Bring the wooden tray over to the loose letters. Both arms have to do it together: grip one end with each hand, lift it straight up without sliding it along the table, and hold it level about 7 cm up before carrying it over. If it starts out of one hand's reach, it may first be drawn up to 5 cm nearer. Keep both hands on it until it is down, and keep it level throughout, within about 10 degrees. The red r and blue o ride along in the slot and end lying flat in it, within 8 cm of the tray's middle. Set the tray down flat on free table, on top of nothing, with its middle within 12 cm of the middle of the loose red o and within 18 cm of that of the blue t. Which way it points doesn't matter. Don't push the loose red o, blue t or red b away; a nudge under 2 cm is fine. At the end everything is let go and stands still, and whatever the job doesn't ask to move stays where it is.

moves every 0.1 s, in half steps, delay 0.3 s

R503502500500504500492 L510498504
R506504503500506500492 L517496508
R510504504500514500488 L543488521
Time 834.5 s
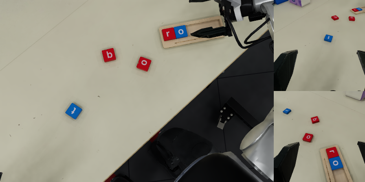C577 R530678333410544497502510599084e583662290 L440674243523539589597497476084e470664180

R516506507501522499491 L562482531
R517508505501526499487 L575480537501504501500
R517504508501526499491 L576480542
R516502509500526500495 L576484542499504501500
R510500507500518500500 L557490529e499500501
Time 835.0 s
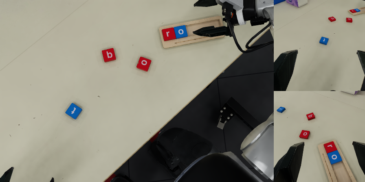C577 R534681334412547508514510598066e585664287 L449673247524539589597497476084e471665179

R511504505500518500492 L555492532497504500500
R516508507500522500492 L561496538497504500500
R520510505500526500495 L574498544497506500500
R514504505501518499500 L556504531496506499500
R514504505501518499492 L555508532494506500500
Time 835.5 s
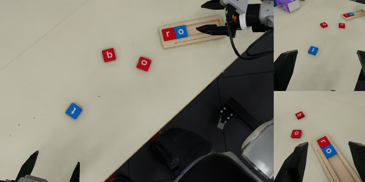C577 R537683336416549522531510595055e588666283 L462669256524540589597499474084e471667181

R516508507501522499492 L559510539494506500500
R519512507500526497495 L572508546494508500500
R513508504501518499500 L553512531490506499500
R514508502500518497492 L553518531490506499500e480492539
R517512505500522497492e505508483 L558520538489508500500e479486543
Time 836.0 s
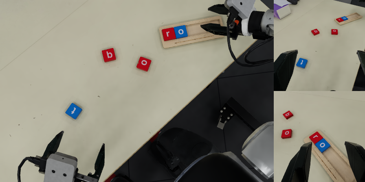C577 R541685337421550537547509588047e589669279 L475668266527540588596500471084e467669190

R520514505500526497495 L572516549493510499500
R514510502499518499500 L553512537494508497500
R513510504499518499492 L551522534490508499500
R516514504500522497492 L551524542490508502500e492490555
R519516504500526497495 L564524552490510502500e497488571
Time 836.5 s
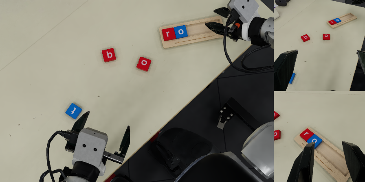C577 R545688339430552549561508579038e589672275 L488670275531544584594501465084e463669205

R514510502500518497500 L548522537492506500500
R514512502500518497500 L546524538492508500500
R516514504500522497500 L548526545493508502500
R517518502500526497500 L557526556494510503500
R514512502501518496500 L535524541495506506500
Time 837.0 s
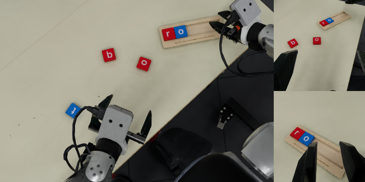C577 R548691340439553558572507569032e588675273 L498673283535549580592500460084e463669216

R514514502501518496500 L532528541495506506500
R516516504500522494500 L538534547495508506500
R519520504500526494500 L550536558495512506500
R516514504500520494500 L532528544496508507500
R516514504500520494500 L530534542496508507500
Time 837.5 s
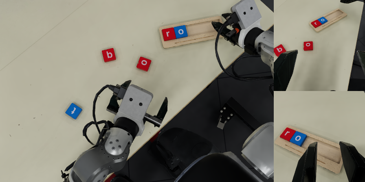C577 R551694340450554567582507556032e585678271 L508679293540552575589498454084e467669227

R516516504500522494500 L532542544496510507500
R517522502500526494500 L540550554496514507500
R514516500501518496500 L525538540497510506500
R511514500500516494500 L518540533497508506500
R510514501500516494500 L519540529497510506500
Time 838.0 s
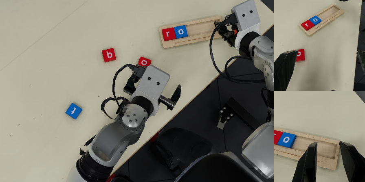C577 R554698342464556575591505541032e581682269 L516688302544557569585499447084e473669236

R508516500498516496500 L519540532499512507500
R507516498498514496500 L514534526499510507500
R504512498501510496500 L512526522500508506500
R501510499501508496500 L510520518502506504500
R499504499 L509508514502506504500
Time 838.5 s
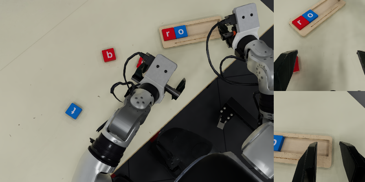C577 R557701342475557579596503528032e577685268 L520698308546561564582498442084e477667241

R499504499500504497500 L507504510502506504500
R497506497 L509504508502506504500
R497506497500504497500 L510508510503506503500
R497508497500504497500 L509508511503506503500
R497508497500504497500 L509508511503506503500
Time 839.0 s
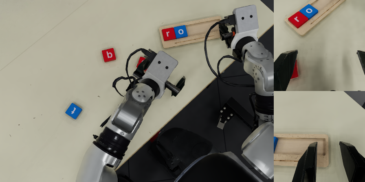C577 R558702342480557580597502523032e575686267 L520702310547563562580498440084e479667243

R497506497500504497500 L507504510502506504500
R496504499 L507498507503506503500
R494502497 L507494504503504503500
R494502497 L509492503503504503500
R493502496 L507492504
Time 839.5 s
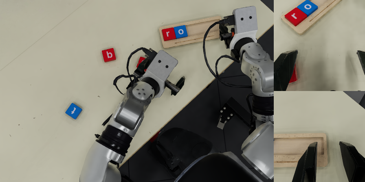C577 R559703343484557581598501518032e574687267 L521705312548564560579498439084e481667244

R493502496 L509492503
R494502497 L506494503
hold
hold
hold
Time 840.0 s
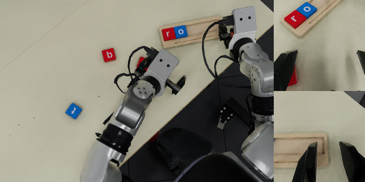C577 R558704342484557580598501519032e573687267 L521705312548564560579499438084e481667244

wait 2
R499508510
R498518517
R498526517
R499524516
R499520510
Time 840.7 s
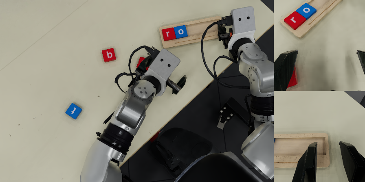C577 R558705343484557580598500519032e573687267 L522704312548564560578500438084e481666244

R499520507
R499514504
R499514501
R500510500
R500508500
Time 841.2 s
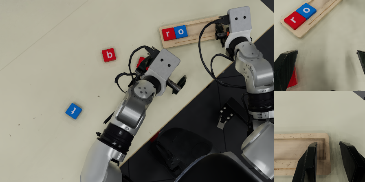C577 R557710345485557581598500519032e573687267 L522704312548564560578500438084e481666244

R500506500
hold
hold
hold
R500502500499500501468
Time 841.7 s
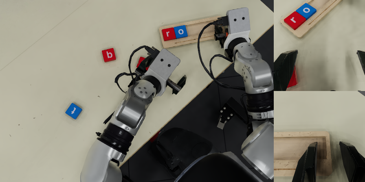C577 R557711345485557581598500519032e573687267 L522704312548564560578500438084e481666244

R500502500499500501468
R501502499500500500482
R503500500500500500495
R503500500500500500495
R500500500500500500495
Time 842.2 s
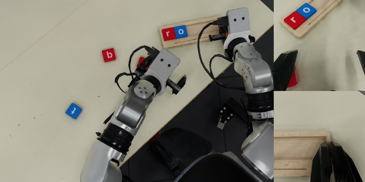C577 R557711345484557581598500519006e573687267 L522704312548564560578500438084e481666244

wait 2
R500500500500494500495
R497498503500490500495
R490500505500476500495
R482500505500464500495
R475500504499456501495
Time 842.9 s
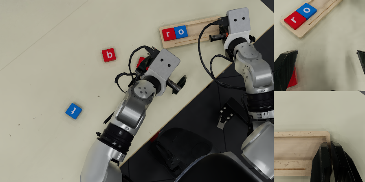C577 R557711345482557580598500521006e574686267 L522704312548564560578500438084e481666244

R470500502500456503495
R468500502499456504495
R469500501500456503495
R472500501499460501495
R474500498501466501495
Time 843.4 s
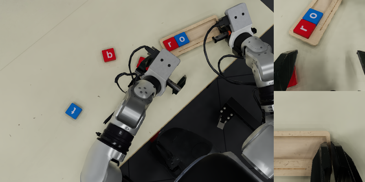C577 R553711347460557571587500549005e580682271 L522704312548564560578500438084e481666244

R479500499501470501495
R486498500501482501495
R489500500500484500495
R486498500500482500495
R484500499500476500495
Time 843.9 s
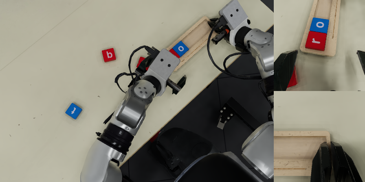C577 R548711346442557559572501569005e583678275 L522704312548564560578500438084e481666244

R490500499500484500495
R496500499500492500495
hold
hold
hold
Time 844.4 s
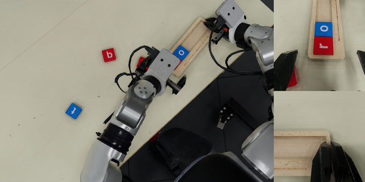C577 R546711346436557552563501577005e583677278 L522704312548564560578500438084e481666244

hold
L506510505
L512518511
L512520514
L503514511
L499514507
